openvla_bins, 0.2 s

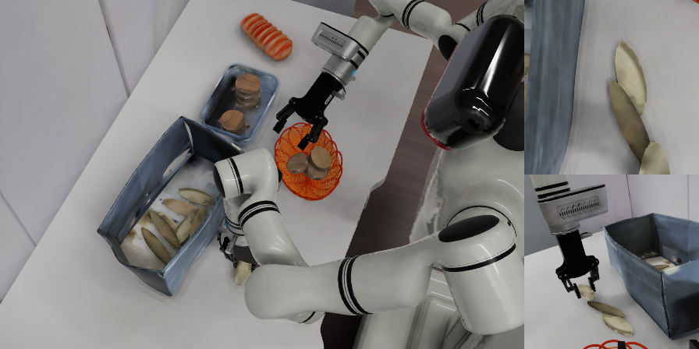R 59 -80 1360, -59 81 1, -68 -50 53, 61. L -31 167 1289, 0 51 86, 94 30 -18, 29. Camera 1227, 0 -52 -86

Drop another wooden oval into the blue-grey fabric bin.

128 128 128 128 128 128 255 119 100 90 132 117 122 89
